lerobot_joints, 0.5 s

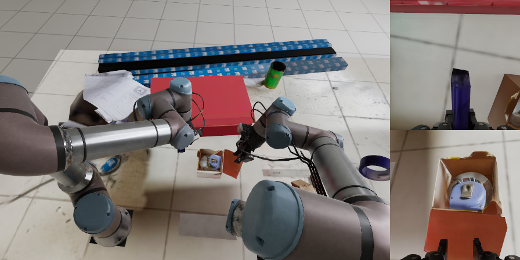R joints 77 -104 134 -103 -71 73, 300 -167 111, -20 37 -91, 98 7 -19, 33. L joints 41 -91 121 -110 -102 122, 312 77 122, -27 -1 -96, 18 -98 -4, 20. Camera -153 -9 939, 57 4 -82, 9 -100 2
{"right_j1.pos": 76.8, "right_j2.pos": -103.6, "right_j3.pos": 133.9, "right_j4.pos": -102.8, "right_j5.pos": -71.2, "right_j6.pos": 72.9, "right_grip.pos": 38, "left_j1.pos": 40.5, "left_j2.pos": -91.4, "left_j3.pos": 120.9, "left_j4.pos": -110.4, "left_j5.pos": -101.6, "left_j6.pos": 121.6, "left_grip.pos": 23}

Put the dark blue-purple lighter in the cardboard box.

{"right_j1.pos": 55.7, "right_j2.pos": -86.3, "right_j3.pos": 130.3, "right_j4.pos": -90.0, "right_j5.pos": -68.1, "right_j6.pos": 43.1, "right_grip.pos": 0, "left_j1.pos": 37.4, "left_j2.pos": -74.9, "left_j3.pos": 101.3, "left_j4.pos": -90.9, "left_j5.pos": -115.9, "left_j6.pos": 138.2, "left_grip.pos": 0}
